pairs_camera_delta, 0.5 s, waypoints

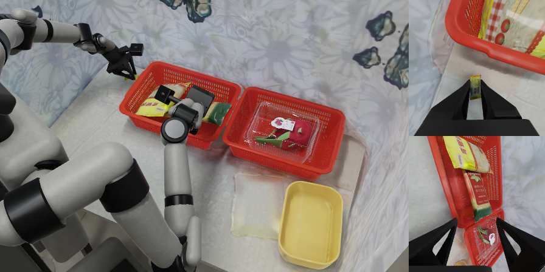R -23 -72 1194, 6 -1 100, 45 -89 -4, 77. L -256 -218 1483, 50 55 67, -9 80 -59, 20. Camera 1101, 0 -61 -79

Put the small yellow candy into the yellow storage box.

R: position x=+19 y=+27 z=-24 rotation rx=+8.9 ry=-7.7 rz=+7.9 grip=+1 | L: position x=+26 y=-40 z=-78 rotation rx=-1.5 ry=+1.0 rz=-1.1 grip=-5
